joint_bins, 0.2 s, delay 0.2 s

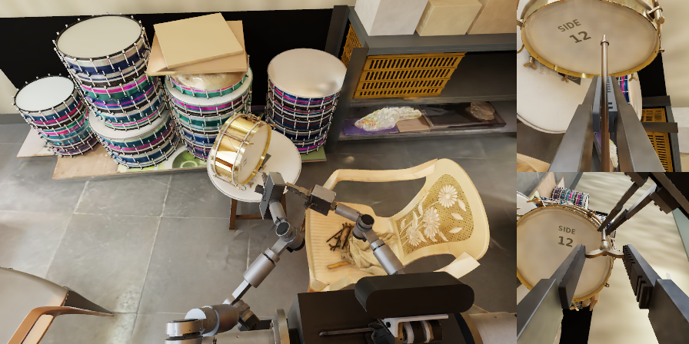R joints 128 -99 -106 -46 99 40 160, 564 62 365, 54 84 -1, -17 12 98, 31. L joints -103 -109 138 -87 60 69 -131, 619 156 368, 93 12 -36, 38 -24 89, 5. Camera -46 230 1328, 58 -4 -81, -7 -100 1

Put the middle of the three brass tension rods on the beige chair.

127 129 128 126 127 128 129 0 128 128 128 128 128 128 128 0
